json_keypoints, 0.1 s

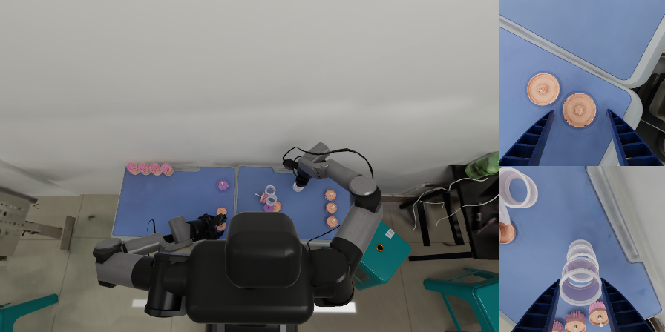R 416 -257 114, 0 0 -100, 85 -52 0, 48. L 215 152 50, 24 -44 -87, -88 -47 0, 65. Camera 19 -4 1364, 36 0 -93, -1 -100 -1
{"right": {"points": [416.2, -257.7, 234.3, 387.6, -239.7, 114.3, 445.4, -275.2, 114.3]}, "left": {"points": [186.2, 204.6, 153.6, 176.9, 131.9, 49.5, 252.1, 172.2, 49.6]}}

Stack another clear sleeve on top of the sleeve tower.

{"right": {"points": [419.1, -258.4, 230.7, 409.7, -251.9, 110.7, 429.5, -264.1, 110.8]}, "left": {"points": [186.2, 204.5, 153.7, 176.8, 131.7, 49.6, 252.1, 172.0, 49.7]}}
